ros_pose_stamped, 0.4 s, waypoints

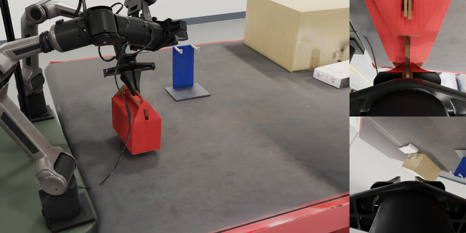R 315 -293 413, 88 30 -36, -46 73 -50, 26. L 274 -69 192, 1 -66 -75, 100 5 -3, 5. Camera -63 -1136 692, 35 81 -47, 92 -40 0
right_pose: {position: {x: 0.3152, y: -0.2931, z: 0.4126}, orientation: {x: -0.359, y: 0.742, z: -0.068, w: 0.562}}
right_gripper: {position: 0.0261}
left_pose: {position: {x: 0.2743, y: -0.0690, z: 0.1917}, orientation: {x: 0.639, y: 0.682, z: -0.255, w: 0.245}}
left_gripper: {position: 0.0050}

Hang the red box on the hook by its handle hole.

right_pose: {position: {x: 0.3152, y: -0.2931, z: 0.4127}, orientation: {x: -0.359, y: 0.742, z: -0.068, w: 0.562}}
right_gripper: {position: 0.0262}
left_pose: {position: {x: 0.3977, y: -0.0133, z: 0.2148}, orientation: {x: 0.483, y: 0.814, z: -0.169, w: 0.274}}
left_gripper: {position: 0.0000}
